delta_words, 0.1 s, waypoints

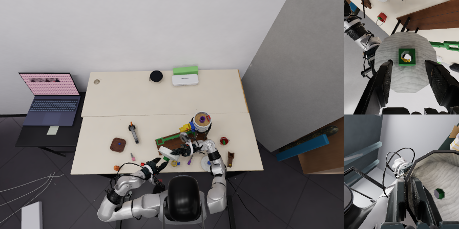R -14 858 203, -90 -34 -28, -42 84 34, 9. L -59 901 172, 65 52 56, -76 46 46, 46. Camera 1116, -1 90 44, 100 1 0

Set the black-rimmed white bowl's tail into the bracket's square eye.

R right 0 tipaway 0 close 9 L left 11 up 10 near 12 tipnear 1 open 1
